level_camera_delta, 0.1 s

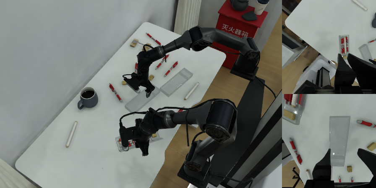R 4 1158 842, -3 100 -8, -72 3 69, 83. L -17 1014 478, -23 97 10, -20 -15 97, 23. Camera 1232, 0 82 58, 100 0 0

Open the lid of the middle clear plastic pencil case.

R503519495501501501501 L500500500500500500501
